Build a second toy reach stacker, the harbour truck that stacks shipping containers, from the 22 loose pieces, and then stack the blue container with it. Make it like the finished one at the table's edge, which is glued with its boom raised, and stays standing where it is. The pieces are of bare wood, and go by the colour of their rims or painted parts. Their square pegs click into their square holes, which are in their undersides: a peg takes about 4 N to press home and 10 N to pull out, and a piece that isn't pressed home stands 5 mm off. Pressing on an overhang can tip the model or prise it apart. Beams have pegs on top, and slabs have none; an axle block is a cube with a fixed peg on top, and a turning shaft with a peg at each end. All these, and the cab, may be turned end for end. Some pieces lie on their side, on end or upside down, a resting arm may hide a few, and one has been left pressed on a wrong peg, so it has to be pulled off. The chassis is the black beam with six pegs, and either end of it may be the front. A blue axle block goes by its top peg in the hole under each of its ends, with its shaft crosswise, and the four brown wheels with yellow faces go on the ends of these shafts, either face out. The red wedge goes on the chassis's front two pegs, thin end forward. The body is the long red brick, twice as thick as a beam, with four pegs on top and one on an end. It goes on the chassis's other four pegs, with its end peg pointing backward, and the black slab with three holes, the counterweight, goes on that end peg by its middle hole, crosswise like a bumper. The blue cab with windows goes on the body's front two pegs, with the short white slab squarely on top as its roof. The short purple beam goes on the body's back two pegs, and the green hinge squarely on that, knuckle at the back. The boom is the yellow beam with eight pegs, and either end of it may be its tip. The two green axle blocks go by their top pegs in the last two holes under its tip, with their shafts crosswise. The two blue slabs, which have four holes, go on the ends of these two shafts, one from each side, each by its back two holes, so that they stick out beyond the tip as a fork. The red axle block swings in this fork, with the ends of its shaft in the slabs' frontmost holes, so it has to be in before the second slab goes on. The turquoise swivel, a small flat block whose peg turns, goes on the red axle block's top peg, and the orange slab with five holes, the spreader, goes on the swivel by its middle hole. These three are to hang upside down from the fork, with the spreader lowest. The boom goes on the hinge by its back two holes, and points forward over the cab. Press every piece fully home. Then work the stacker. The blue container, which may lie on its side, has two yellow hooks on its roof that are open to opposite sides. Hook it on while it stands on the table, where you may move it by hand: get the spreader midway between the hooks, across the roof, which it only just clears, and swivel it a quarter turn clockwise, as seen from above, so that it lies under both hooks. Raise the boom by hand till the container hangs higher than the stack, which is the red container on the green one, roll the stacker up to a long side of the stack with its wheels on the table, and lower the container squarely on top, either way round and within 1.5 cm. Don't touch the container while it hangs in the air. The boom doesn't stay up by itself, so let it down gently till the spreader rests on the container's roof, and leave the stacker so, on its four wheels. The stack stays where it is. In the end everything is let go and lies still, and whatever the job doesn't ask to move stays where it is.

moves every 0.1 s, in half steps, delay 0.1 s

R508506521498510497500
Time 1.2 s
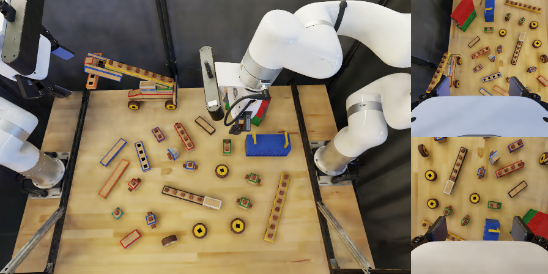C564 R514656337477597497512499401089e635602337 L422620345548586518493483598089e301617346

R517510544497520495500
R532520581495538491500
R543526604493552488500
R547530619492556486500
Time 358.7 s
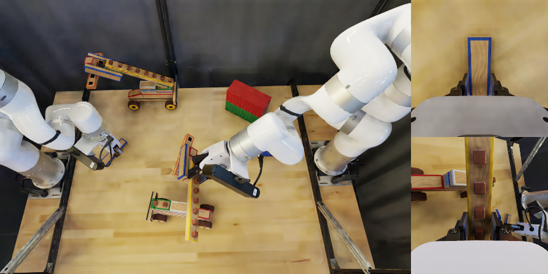C564 R488696309431569478572567481031e609600345 L404745351500600500583500445031e345599333

L500500500500500500488
L500500500500500500488
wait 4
R501498506488514495490 L500490500
R501494513477526493490 L500480500
R500488519461544489490 L519448496500496493490
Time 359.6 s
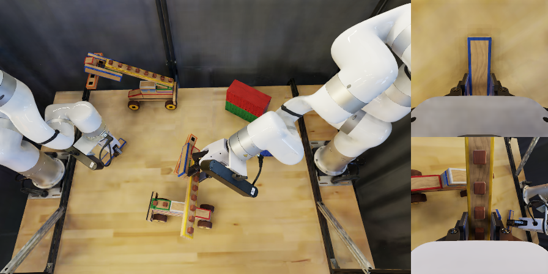C564 R488695310431569479572563471031e610600345 L403744351499600500584500445031e342599332

R499488529443562483490 L534422491500492488490
R498484524440564485490 L572406480502486476490
R497482530440566485490 L598404472501480467490
R497482527440566485490 L601406466498480466490
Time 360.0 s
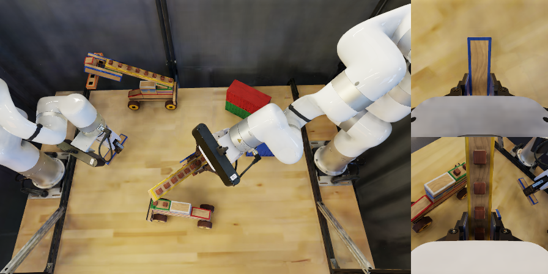C564 R488693319430570484549530418031e613600345 L413729348510599500589491455031e325602331

R498480520441566486490 L599408467498478466490
R500482519441566486490 L601408466497478467490
R499484514442564488490 L599408462495480468490
R498484520441564491490 L598408465495480468490
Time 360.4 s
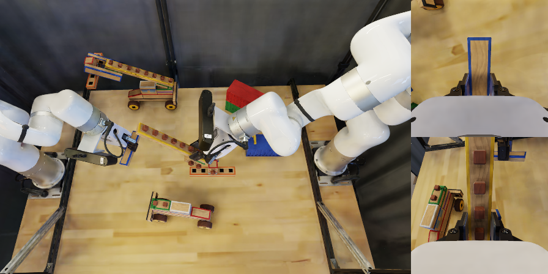C564 R487690327430571489496481402031e617600340 L434710341534594502591468473031e319604331

R499484526441566491490 L597410463492480467490
R498484532441568491490 L596412462491482468490
R499484529440568494490 L594414463491482468490
R497486527441566495490 L554452477494490482490
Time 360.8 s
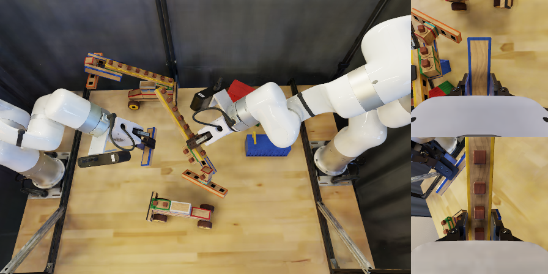C564 R487687335430571493447442438031e620600336 L455690334556583503583444491031e321603330

R498486532443566494490 L511492491
R497488523457548495490
R497490511476530498490
R499496503488514500490
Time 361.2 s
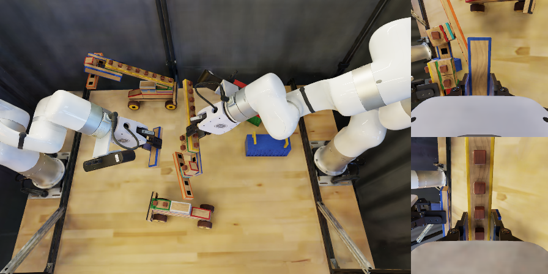C564 R486685341430572496429430492031e621600332 L459687332560580503580441494031e324602329

hold
hold
hold
hold
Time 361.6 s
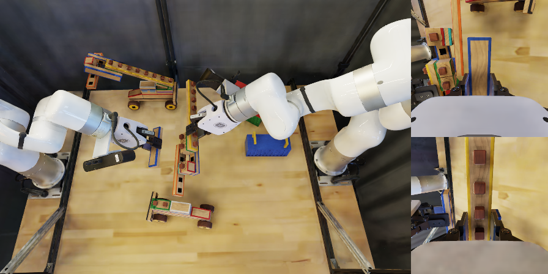C564 R486684341430571496429430496031e622601331 L459687332559580503580441494031e324602328

hold
L541466487495492487490
L580434474489484474490
L577462477493490481490
L561502485498498492490
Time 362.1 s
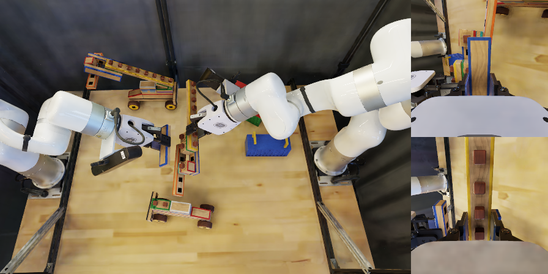C564 R486684341430572496429430496031e622601331 L469678329568573504573431503031e329601327

L536520495
L518520499
L507512500
L503504501
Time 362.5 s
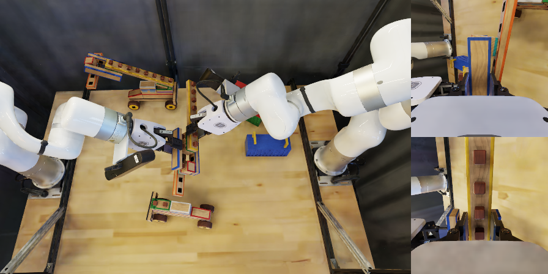C564 R486684341430572496429430496031e622601331 L476681328570571504571430504031e338599326

hold
hold
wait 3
L502500499
L502502499
